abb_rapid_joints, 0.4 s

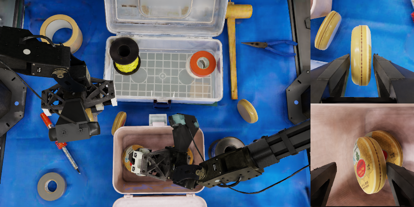R joints 27 23 13 -57 33 165, -148 39 74, 19 66 -73, 1 -74 -67, 55. L joints 1 -7 30 -18 67 88, -49 162 141, -27 -2 -96, -17 99 2, 21. Camera -164 5 794, 21 0 -98, 1 -100 0
T_ROB_R: MoveAbsJ [27.3,23.2,13.5,-57.5,33.2,164.8], vmax, fine, tool0;
T_ROB_R: g_MoveTo 55.2;
T_ROB_L: MoveAbsJ [1.4,-7.0,29.8,-17.5,67.2,88.0], vmax, fine, tool0;
T_ROB_L: g_MoveTo 20.5;

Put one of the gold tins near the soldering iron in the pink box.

T_ROB_R: g_MoveTo 55.3;
T_ROB_L: MoveAbsJ [1.3,-7.2,28.9,-17.5,67.2,86.9], vmax, fine, tool0;
T_ROB_L: g_MoveTo 0.0;
